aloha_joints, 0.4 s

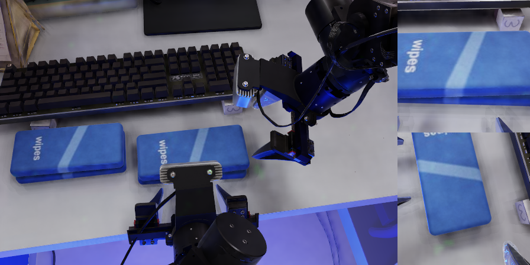R joints 3 106 82 -53 -31 -66, 387 -193 94, 14 53 -84, 95 -30 -3, 86. L joints -63 125 67 18 -48 -32, 338 -76 27, 88 -11 -47, -13 -99 -1, 79. Camera 70 -27 611, 53 -12 -84, -23 -97 0
[-1.094, 2.187, 1.161, 0.321, -0.842, -0.552, 0.92, 0.061, 1.848, 1.430, -0.925, -0.549, -1.157, 1.00]

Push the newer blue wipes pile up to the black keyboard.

[-1.051, 2.297, 1.325, 0.257, -0.834, -0.551, 0.93, -0.001, 1.798, 1.425, -0.954, -0.552, -1.167, 1.00]
